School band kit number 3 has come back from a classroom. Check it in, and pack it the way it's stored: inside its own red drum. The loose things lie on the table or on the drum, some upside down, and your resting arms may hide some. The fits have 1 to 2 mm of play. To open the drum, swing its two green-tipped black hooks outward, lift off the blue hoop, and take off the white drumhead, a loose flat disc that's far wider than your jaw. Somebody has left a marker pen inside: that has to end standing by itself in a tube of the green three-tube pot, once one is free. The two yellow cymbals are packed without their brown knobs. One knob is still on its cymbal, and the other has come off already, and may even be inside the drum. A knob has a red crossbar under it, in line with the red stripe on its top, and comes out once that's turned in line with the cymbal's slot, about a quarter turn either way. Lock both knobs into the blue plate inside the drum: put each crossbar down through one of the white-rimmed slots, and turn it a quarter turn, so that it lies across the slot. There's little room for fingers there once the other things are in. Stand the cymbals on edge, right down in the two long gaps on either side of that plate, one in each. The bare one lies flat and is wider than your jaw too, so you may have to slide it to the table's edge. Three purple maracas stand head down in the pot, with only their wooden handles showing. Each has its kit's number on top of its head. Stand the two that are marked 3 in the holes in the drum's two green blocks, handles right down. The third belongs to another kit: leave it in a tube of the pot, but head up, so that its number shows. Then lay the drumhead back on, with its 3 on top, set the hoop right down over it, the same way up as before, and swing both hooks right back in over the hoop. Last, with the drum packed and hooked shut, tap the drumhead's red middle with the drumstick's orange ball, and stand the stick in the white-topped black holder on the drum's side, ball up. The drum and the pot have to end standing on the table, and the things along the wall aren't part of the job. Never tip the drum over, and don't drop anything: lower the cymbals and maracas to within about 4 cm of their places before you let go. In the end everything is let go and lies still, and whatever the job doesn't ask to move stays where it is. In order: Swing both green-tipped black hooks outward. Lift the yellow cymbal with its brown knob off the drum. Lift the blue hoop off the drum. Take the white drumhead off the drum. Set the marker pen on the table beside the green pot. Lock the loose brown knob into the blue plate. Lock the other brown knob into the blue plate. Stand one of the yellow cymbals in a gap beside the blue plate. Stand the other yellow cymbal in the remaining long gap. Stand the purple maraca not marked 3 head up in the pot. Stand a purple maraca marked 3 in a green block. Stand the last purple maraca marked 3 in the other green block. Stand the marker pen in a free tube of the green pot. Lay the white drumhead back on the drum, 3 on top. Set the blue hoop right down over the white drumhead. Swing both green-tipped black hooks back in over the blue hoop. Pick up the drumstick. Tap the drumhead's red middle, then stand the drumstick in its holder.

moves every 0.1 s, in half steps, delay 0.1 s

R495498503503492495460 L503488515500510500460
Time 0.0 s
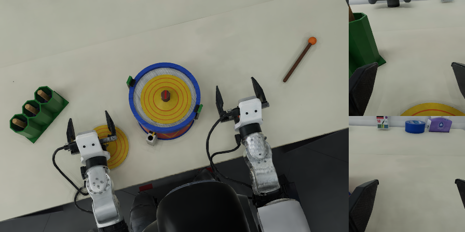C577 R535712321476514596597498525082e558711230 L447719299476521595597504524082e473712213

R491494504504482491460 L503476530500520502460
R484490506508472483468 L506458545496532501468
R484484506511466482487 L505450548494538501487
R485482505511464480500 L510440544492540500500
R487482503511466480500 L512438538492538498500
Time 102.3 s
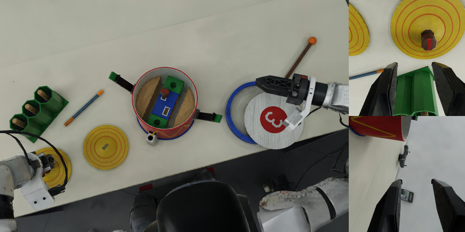C577 R543691313405517526481402494031e589667265 L425715268497598521408506460037e434651225

L484516488496496507500
L486516488496496507500
L488516489497496505500
L494514490495498503500
L498510491
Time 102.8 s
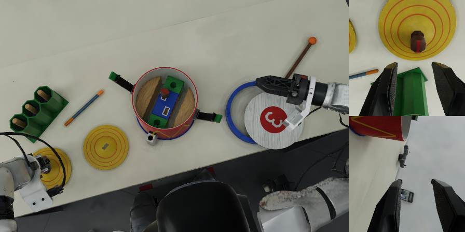C577 R543691313405517526481402494031e589667265 L422717267492598520410501457037e434652225

L500508492
L500508492
L502508492
L502508492
L501506496
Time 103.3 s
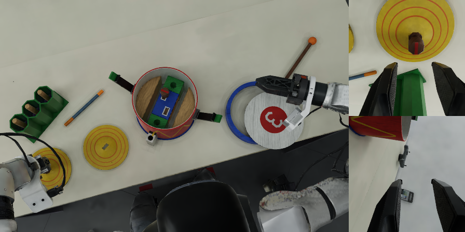C577 R543691313405517526481402494031e589667265 L421718266491598519410500457037e434652225

L500504498
hold
hold
hold
L500506500
L500514500
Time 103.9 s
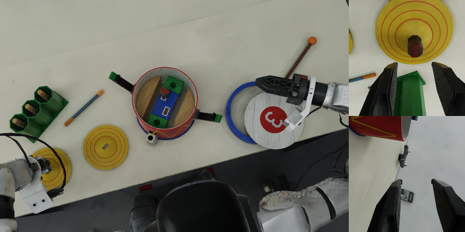C577 R543691313405517526481402494031e589667265 L421718266491598518410500457037e434652225

L502522499500498500500
L502528499
L502530500500496500500
L502530500
L502526500
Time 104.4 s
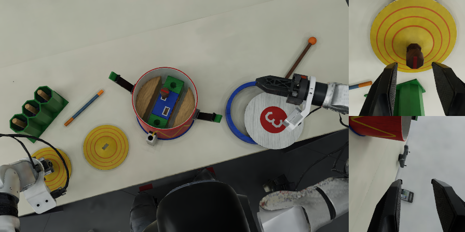C577 R543691313405517526481402494031e589667265 L421724265490598517410499456037e434653226

L502522500502496499500
L502512500
L502506500
hold
hold
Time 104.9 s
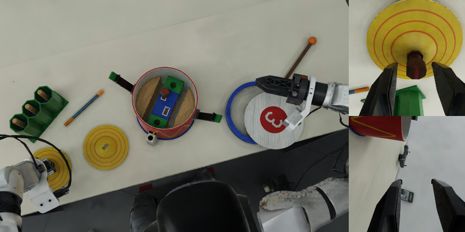C577 R543691313405517526481402494031e589667265 L421727265490598518411499454037e434654227

L502500499498500500462
L502500499498500500462
L502500499498500500476
L502500500500500498481
L502500500500500500481
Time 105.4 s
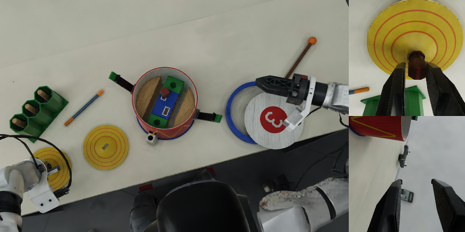C577 R543691313405517526481402494031e589667265 L421727265490598518411499454019e434654227

L500500500500500500481
L500492500
L500484500
L500470500
L498462501
L499460504
L500462502
